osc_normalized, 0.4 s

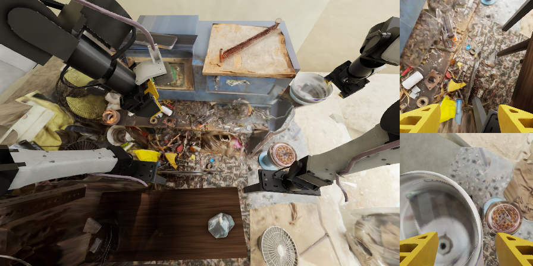R 353 -488 163, 33 -33 -88, -85 -52 -12, 47. L 148 149 288, 16 -41 -90, -91 -41 2, 48. Camera -81 -2 586, 43 7 -90, 8 -100 -4

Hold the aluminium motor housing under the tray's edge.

[0.001, -0.001, 0.001, 0.000, 0.000, 0.000, 0.01, -0.004, 0.004, 0.003, -0.008, -0.003, 0.006, -0.01]
